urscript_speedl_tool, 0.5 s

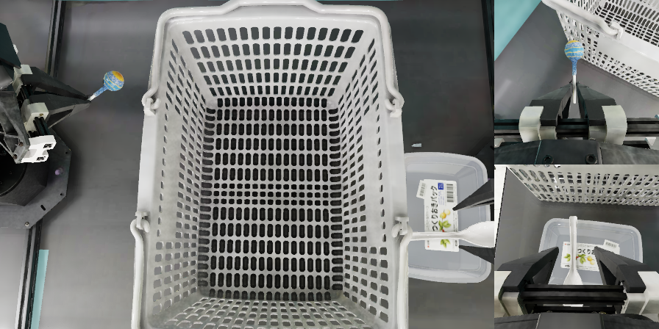R 277 628 60, -68 74 1, -1 -2 100, 46. L -262 551 231, 62 72 31, 46 -1 -89, 4. Camera 793, -5 97 24, 100 5 0

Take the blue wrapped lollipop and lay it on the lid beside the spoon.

speedl(in_tool([0.156, 0.038, -0.060, -0.04, 0.02, 0.04]), a=5) # right
rq_move(76) # right
speedl(in_tool([0.140, 0.091, -0.027, -0.21, -0.06, 0.27]), a=5) # left
rq_move(255) # left
